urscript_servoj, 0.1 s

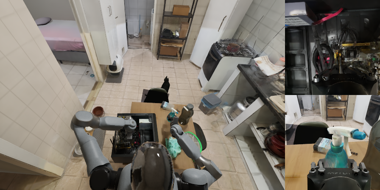R joints -42 51 -10 98 65 -27 45, 654 -257 137, 86 -8 -50, -9 -100 0, 60. L joints 146 49 -81 -111 11 -11 57, 375 145 83, 0 -2 -100, -9 100 -2, 8. Camera -89 33 1241, 67 3 -74, 6 -100 2
servoj([-0.7353, 0.8909, -0.1758, 1.7128, 1.1340, -0.4642, 0.7814]) # right
rq_move(105) # right
servoj([2.5503, 0.8617, -1.4098, -1.9424, 0.1907, -0.1967, 0.9886]) # left
rq_move(236) # left

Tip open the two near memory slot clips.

servoj([-0.7111, 0.9211, -0.1858, 1.6852, 1.1298, -0.4592, 0.8083]) # right
rq_move(204) # right
servoj([2.5489, 0.8585, -1.4072, -1.9614, 0.1890, -0.1869, 0.9920]) # left
